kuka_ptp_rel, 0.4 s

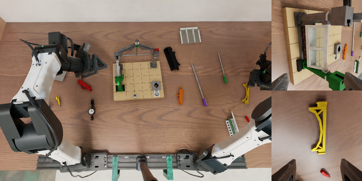R joints -34 122 103 -71 8 -19, 319 -517 97, -7 -13 -99, -30 -94 15, 52. L joints 5 105 82 -58 45 -3, 383 184 153, 21 -68 -70, 5 -71 70, 66. Camera 62 32 784, 33 -1 -94, 0 -100 0

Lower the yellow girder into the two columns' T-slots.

R: PTP_REL {A1 -1.97, A2 3.13, A3 3.37, A4 -1.87, A5 -1.84, A6 -1.98}
R: GRIP(52.1)
L: GRIP(66.1)
